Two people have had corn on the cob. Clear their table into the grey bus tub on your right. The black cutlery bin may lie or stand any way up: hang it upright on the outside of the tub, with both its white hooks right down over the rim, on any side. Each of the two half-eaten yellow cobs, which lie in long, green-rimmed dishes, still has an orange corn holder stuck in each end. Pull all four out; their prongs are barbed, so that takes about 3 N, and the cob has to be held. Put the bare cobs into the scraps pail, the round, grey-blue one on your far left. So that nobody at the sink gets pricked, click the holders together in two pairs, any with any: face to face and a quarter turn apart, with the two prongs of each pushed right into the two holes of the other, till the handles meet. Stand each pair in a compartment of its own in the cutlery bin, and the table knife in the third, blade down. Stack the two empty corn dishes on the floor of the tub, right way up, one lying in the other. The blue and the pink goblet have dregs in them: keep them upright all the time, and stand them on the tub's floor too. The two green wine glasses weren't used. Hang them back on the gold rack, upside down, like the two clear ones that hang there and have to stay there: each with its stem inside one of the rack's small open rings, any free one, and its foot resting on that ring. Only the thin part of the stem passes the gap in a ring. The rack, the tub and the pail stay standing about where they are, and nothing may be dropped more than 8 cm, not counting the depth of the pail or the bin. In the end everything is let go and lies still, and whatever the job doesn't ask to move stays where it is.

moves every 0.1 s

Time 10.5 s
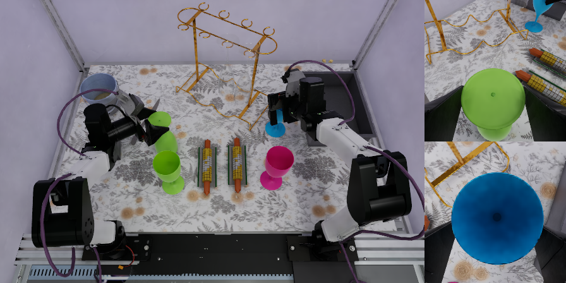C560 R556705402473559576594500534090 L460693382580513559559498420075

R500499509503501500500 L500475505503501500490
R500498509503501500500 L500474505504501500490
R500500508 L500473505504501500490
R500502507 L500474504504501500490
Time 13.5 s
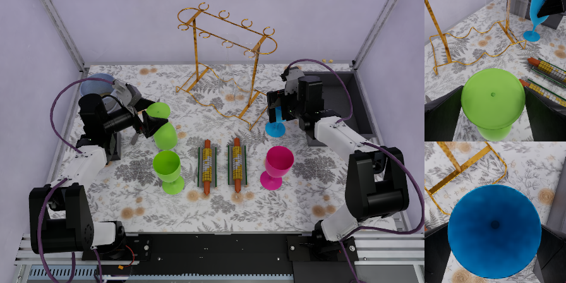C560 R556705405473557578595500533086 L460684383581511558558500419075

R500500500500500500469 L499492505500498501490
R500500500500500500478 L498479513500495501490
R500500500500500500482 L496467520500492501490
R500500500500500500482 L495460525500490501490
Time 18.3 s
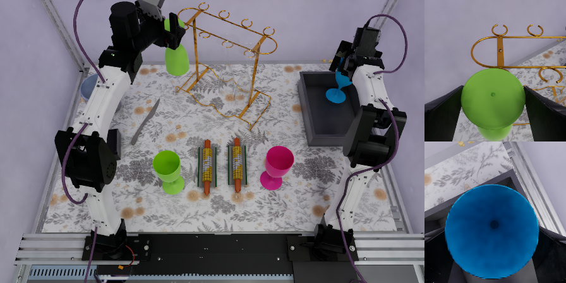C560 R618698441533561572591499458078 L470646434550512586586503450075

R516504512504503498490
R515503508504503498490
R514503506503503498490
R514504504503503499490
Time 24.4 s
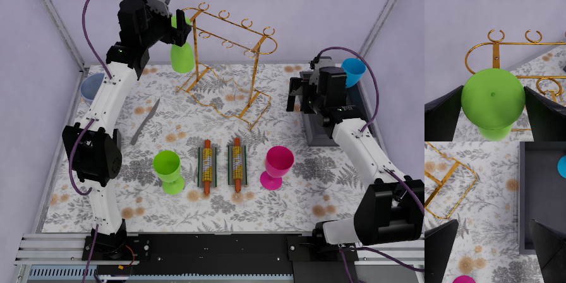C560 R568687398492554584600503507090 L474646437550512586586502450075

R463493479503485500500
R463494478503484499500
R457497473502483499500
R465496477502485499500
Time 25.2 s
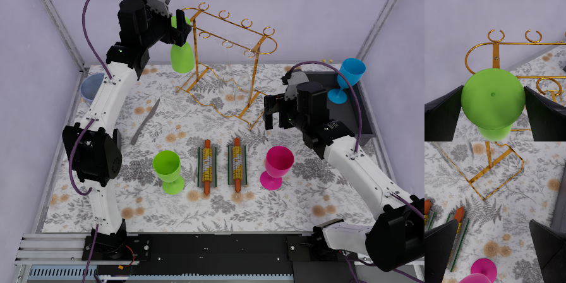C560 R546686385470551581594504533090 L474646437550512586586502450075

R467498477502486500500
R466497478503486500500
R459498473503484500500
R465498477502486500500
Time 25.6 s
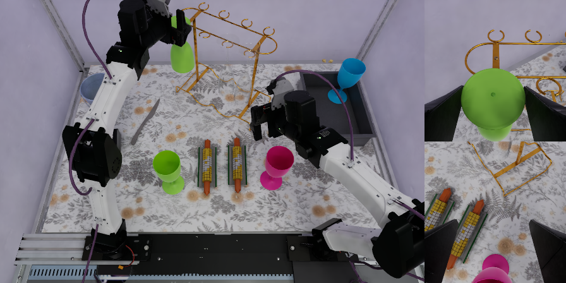C560 R537686379461551577590504543090 L474646437550512586586502450075

R468497479503487500500
R468497479503487500500
R462499474503485500500
R468498478503487500500
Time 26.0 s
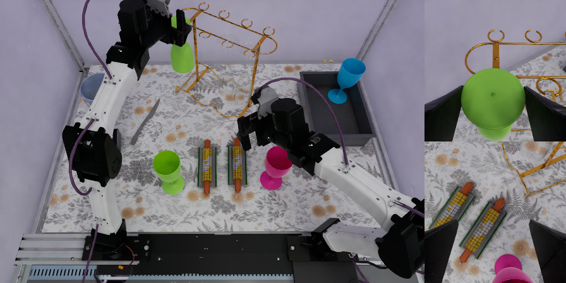C560 R525687371449550570582504557090 L474646437550512586586502450075

R470497479504488500500
R469497479504488500500
R462498475504486500500
R469499480503488500500
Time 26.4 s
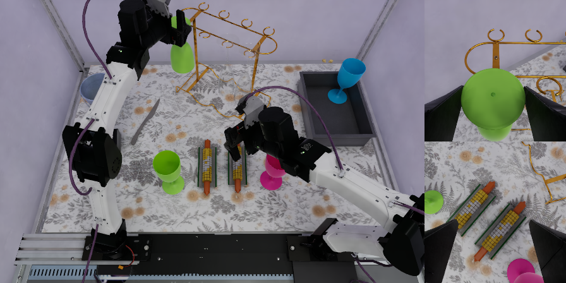C560 R515687363440548564574504567090 L474646437550512586586502450075

R470501482503489500500
R469505482503489499500
R461507477503486499500
R468507480502488499500
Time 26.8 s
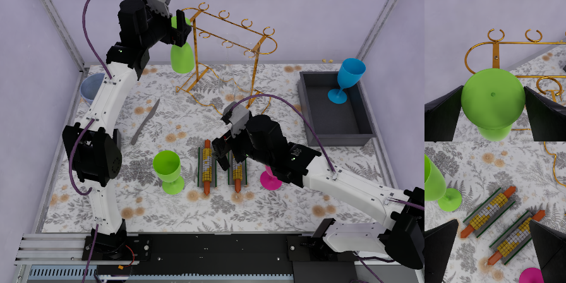C560 R505687357433546558566503575090 L474646437550512586586502450075

R469506481502488499500
R468505481503488499500
R460505476503485499500
R466503480503487499500
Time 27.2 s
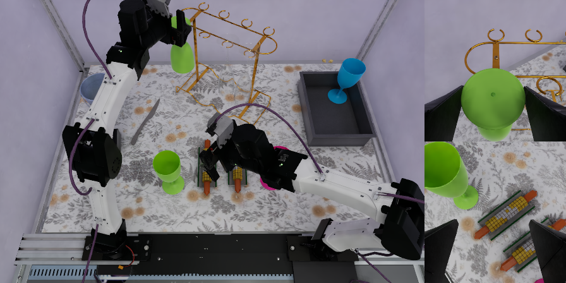C560 R496691350427547550557503582090 L474646437550512586586502450075

R468500483504488500500
R470493486505489502500
R468490485505489503500
R469489486504489503500
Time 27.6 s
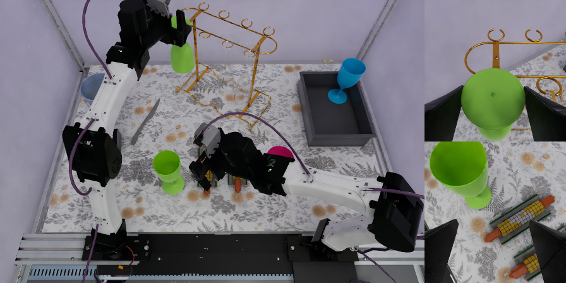C560 R490694345424548544551501586090 L474646437550512586586502450075

R473488489504491503500
R477488491504491503500
R480489492504492503500
R481489492503492502500
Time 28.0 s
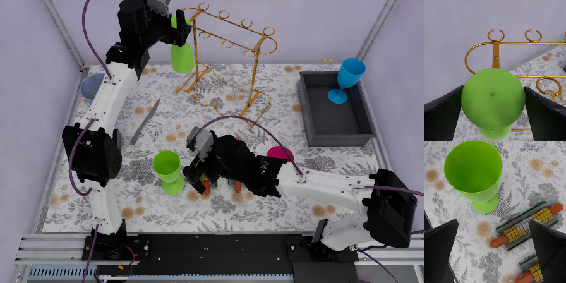C560 R485694343422547541547500588090 L474646437550512586586502450075

R482489493503493502500
R482488492503493502500
R483490491503492502500
R485490492503493502500
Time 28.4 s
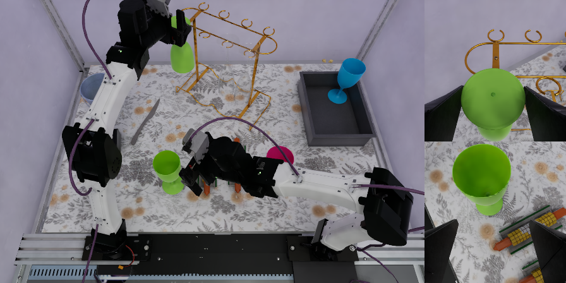C560 R483694341421547539544500590090 L474646437550512586586502450075

R487490494503494502500
R488489496502495502500
R489489497502495502500
R490489497502495502500
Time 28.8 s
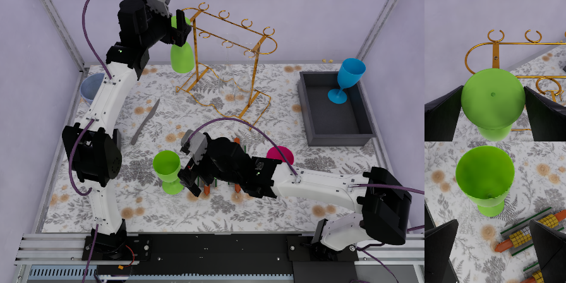C560 R482694341420546539544500590090 L474646437550512586586502450075

R491490496502495502500
R492491497502496502500
R495494497501497501500
R497498498
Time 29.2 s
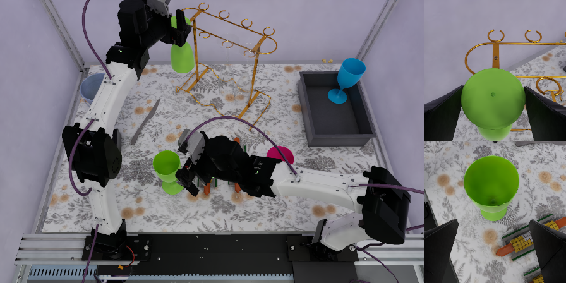C560 R479691340418544536540499592090 L474646437550512586586502450075

hold
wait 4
R498505501
R495510502501500501500 L500500501
R486519505 L502500503
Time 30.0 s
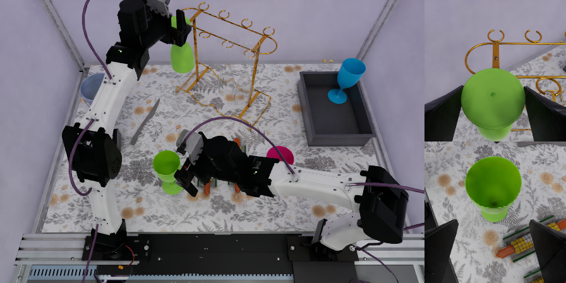C560 R479692340418544536539499592090 L474646437550512586586502450075

R480527508501500502500 L503500504
R485524507 L502500504
R484521508 L503500505
R484513508 L503499507
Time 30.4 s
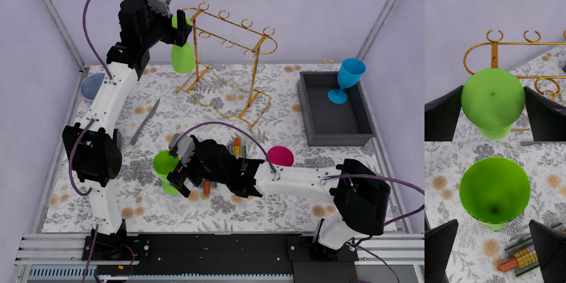C560 R473699342418545535539499592090 L475646437550512586586502449075

R482511509502500503500 L503499508
R486506507502500503500 L503500508
R487501507502500503500 L503506509
R487495506502500504500 L503512510497500501490
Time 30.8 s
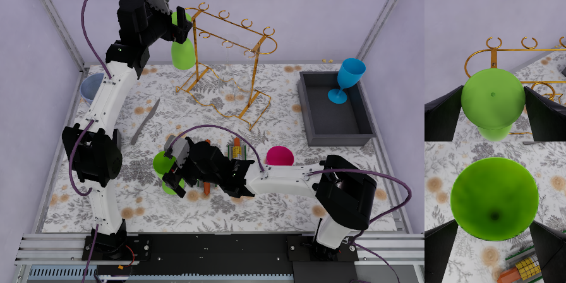C560 R469704344418544535539499592090 L475642437550509586586503449075

R486495507502500503500 L503513511497500501490
R488499506 L504513511497500501490
R490502505 L504515511496500501490
R493501504 L504515510496500501490
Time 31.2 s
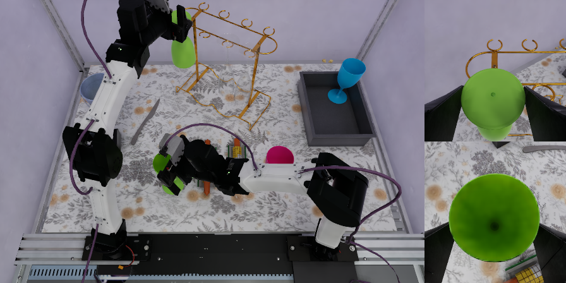C560 R465705345417543535539499592090 L475641437550508586586503450075

R493500504 L504516510496500501490
R493500504 L504516510496500501490
R493499504 L504516510496501501490
R495499503 L504516508496501501490
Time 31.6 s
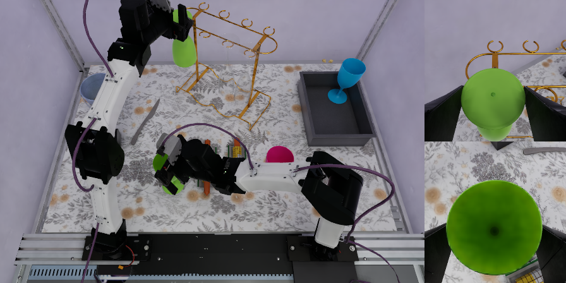C560 R463706346417543535539499592090 L476643439550509586586503450075

R498499501 L502514505496500501490
R499498501 L500507501
R499497501 L499498500
R499498501 L499494499
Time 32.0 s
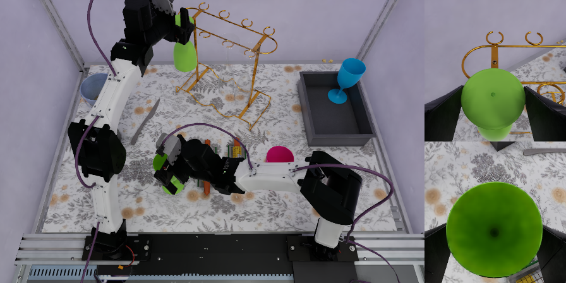C560 R463705346417543535539499592090 L477647440550513586586502449075

L499494500
L499497500
L499498500
hold
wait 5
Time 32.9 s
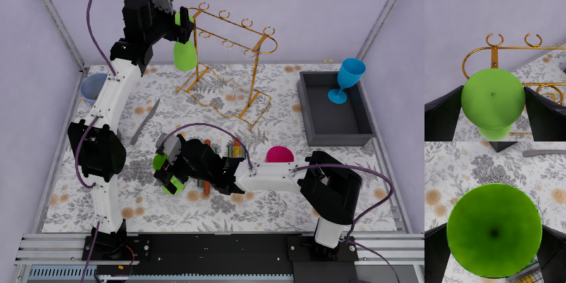C560 R463705346417542536539499592090 L477646440550513586586502449075

R500500500500500500469 L500499501
R500500500500500500469 L501500501
R500500500500500500478 L502502503
R500500500500500500482 L503505505
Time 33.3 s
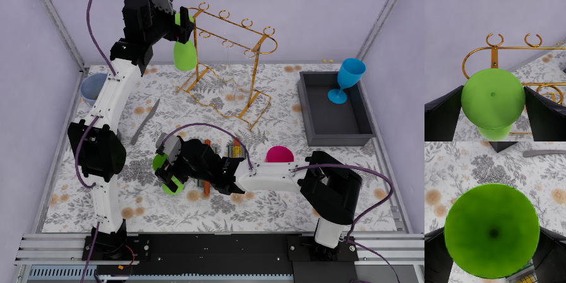C560 R463705346417542536539499592078 L477646440550513586586502449075

R500500500500500500482 L503508506
R500500500500500500482 L503511506
R502496499 L503513506
R505492499501500500490 L503516505
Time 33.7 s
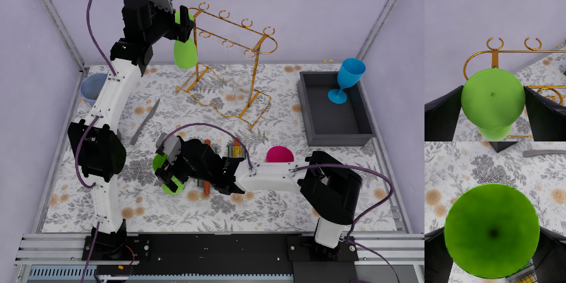C560 R463705346417542536539499592078 L477645440550510586586503450075

R511479498504499499490 L503518505
R518467497507499498490 L503518504
R525456495511498498490 L503515503498500501517
R529446495514498498490 L503515503498500501517
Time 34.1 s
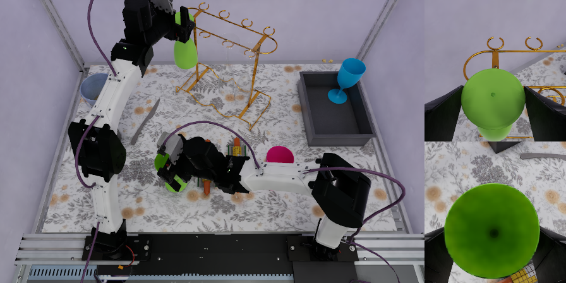C560 R466698345416541536536493593078 L477645441550510586586503450083

R530454496517497497490 L502516503498500501515
R530469497519498494490 L502517503
R529485498520498492490 L502514502
R529497498520498490490 L501506501
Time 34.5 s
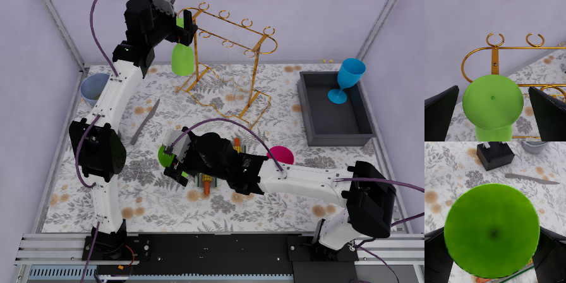C560 R470685345414533538533478592078 L477648441550511586586503450090

R530501499521498490490 L498495498
R528497500522498491490 L496488496
R527492501523498493490 L488484484
R525487501523498495490 L479481473
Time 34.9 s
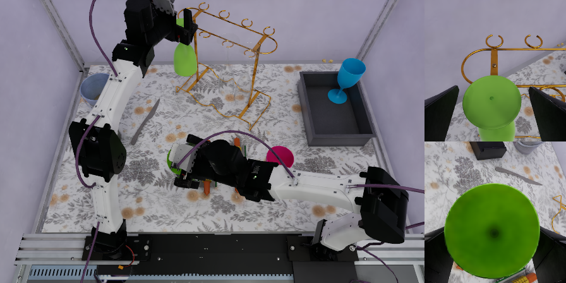C560 R476685344415534540525459587078 L477647441550511586586503450090

R519488502518499497490 L481485473
R518488502517500498490 L476481463499501498500
R518489501517500498490 L474475457501503496500
R518492501515500497490 L477481459500504496500
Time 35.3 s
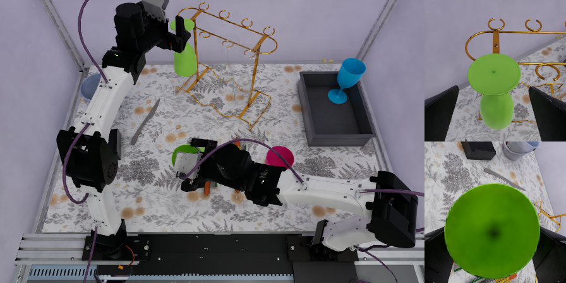C560 R481682344414529543520442579078 L471648432549515586587501450090

R520490500518499497490 L488481462499507491500
R520487501520499497490 L500483466497510485500
R523488500522498497490 L510493466492513481500
R524487500523498496490 L513497466489515479500
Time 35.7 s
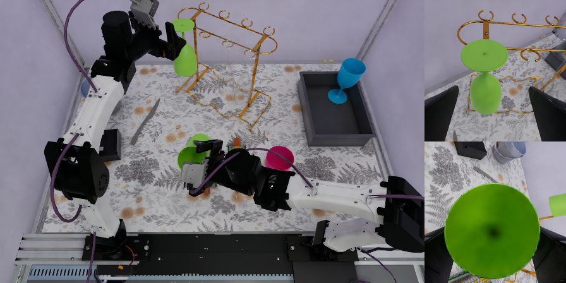C560 R485679343413524544515429569078 L470648424557514581582488444090

R524485500523498496490 L514494466488516478500
R523485501524498496490 L515491463488517477500
R523486501524498496490 L515489461487517478500
R523489501524497496490 L515488460486517478500
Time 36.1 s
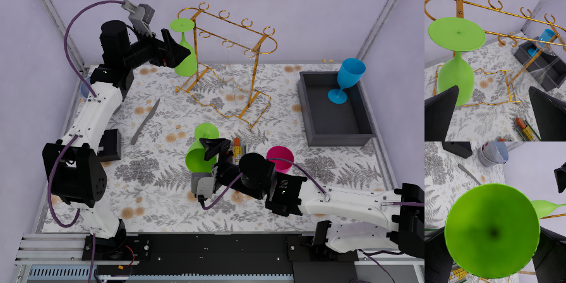C560 R490675343412517544510415552078 L475652416569512571570464438090

R523489501523497495490 L515488459486518479500
R522489500523497496490 L514490459485518480500
R522488501523497496490 L513493459483518481475
R523489501523497496490 L512493459483518482475
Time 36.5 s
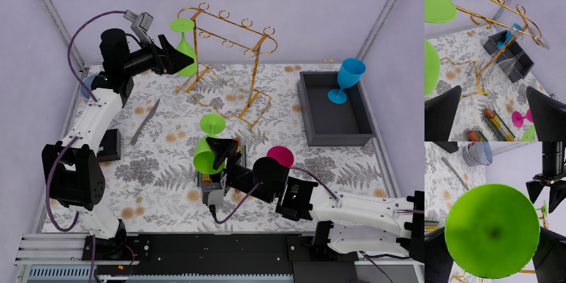C560 R495671342411511544505406533078 L480654408581509558552443437075

R522490501523497495490 L511493458482518484482
R522491500523496495490 L510493457481518485500
R520492499522496495490 L510493457481518486500
R518495499520496495490 L509495456480518486500
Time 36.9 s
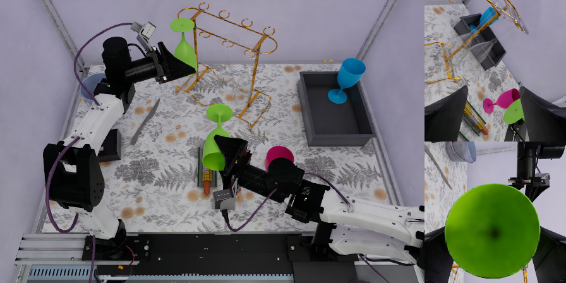C560 R501666342409505542501401512078 L484657399589507544534425444066

R514497498515497496490 L509496456480518488500
R510500499511497497490 L510497455479519489500
R507503499507499498490 L510496455479519490500
R506507501504499498490 L510497455479520491500
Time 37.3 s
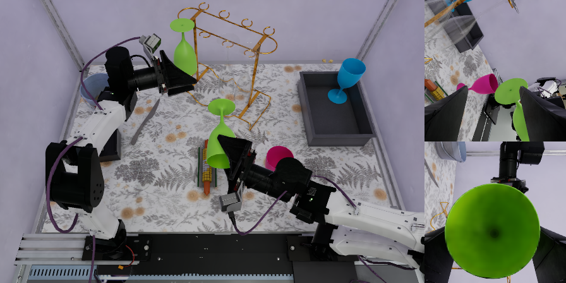C560 R502664342408502539499400502078 L486660392595505532519413456066

R506508501 L510498454478520492500
R506508501 L509499455478520494500
R506507502 L508501458478519495500
R505506501 L506501461479518497500
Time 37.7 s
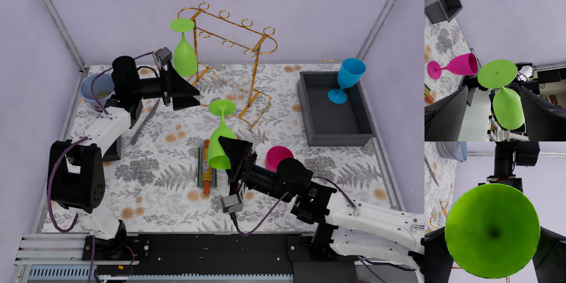C560 R503665342408502539497400500078 L490662380599502513505403475066

R503502501 L504500468483515498500
L503500473485513499500
L502502478486511499500
L501503481487510500500
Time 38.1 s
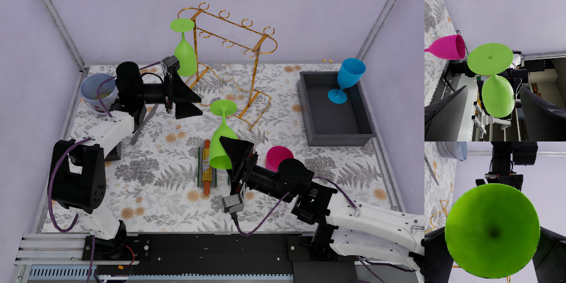C560 R504665342408502539498400500078 L492663374600500502501401487066

L501504483488509500500
L501505486489508501500
L500506489490506501500
L501507491490506501500
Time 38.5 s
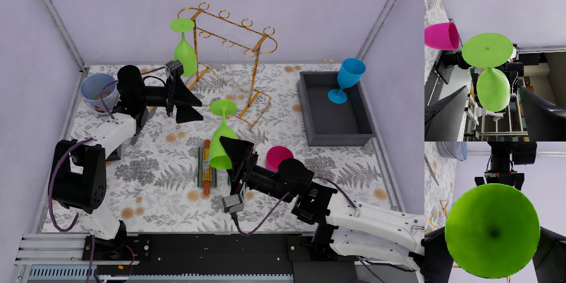C560 R504665342408502539498400500078 L492663370600500496499400492066

L501509491489506501500
L501509493490505502500
L500507494492504502500
L499504497494502502500
